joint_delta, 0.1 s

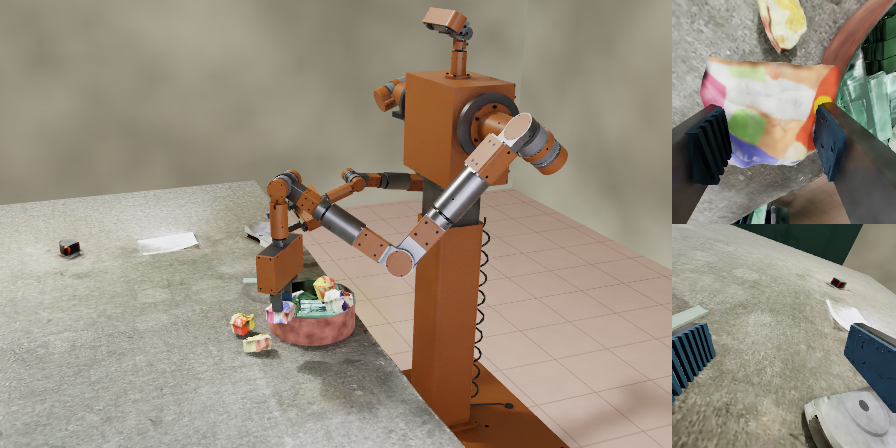R joints 69 -70 -84 -120 13 29 -8, 389 -384 114, 94 1 -33, 11 -96 27, 88. L joints -130 -98 123 -82 -18 120 1, 539 205 123, -1 1 -100, -65 -76 0, 41. Camera 941 1680 888, -32 -88 -34, -94 34 0

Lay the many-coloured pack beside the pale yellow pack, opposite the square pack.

L514522490557504422511459
